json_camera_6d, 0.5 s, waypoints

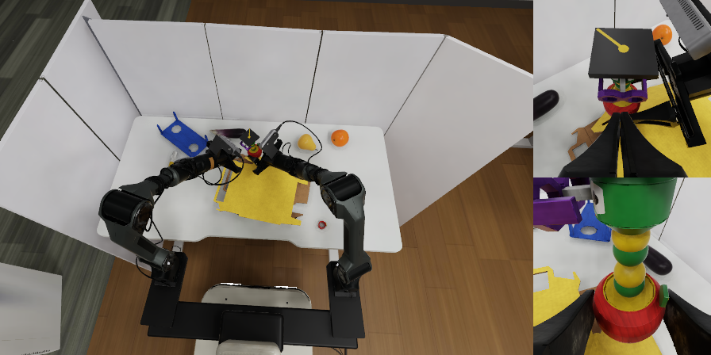R -44 -102 1092, -70 -32 64, 58 -77 25, 58. L -105 -95 1010, 64 -30 71, 69 63 -36, 0. Camera 1067, 1 -46 -89
{"right": {"position": [-0.044, -0.102, 1.092], "rotation": [-0.419, -0.549, -0.723, 0.584, -0.773, 0.248], "gripper": 0.058}, "left": {"position": [-0.105, -0.095, 1.010], "rotation": [0.333, -0.718, -0.611, 0.694, 0.626, -0.357], "gripper": 0.000}}

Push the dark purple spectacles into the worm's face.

{"right": {"position": [-0.044, -0.103, 1.092], "rotation": [-0.417, -0.548, -0.725, 0.583, -0.773, 0.249], "gripper": 0.047}, "left": {"position": [-0.104, -0.096, 1.007], "rotation": [0.328, -0.719, -0.613, 0.690, 0.625, -0.364], "gripper": 0.000}}
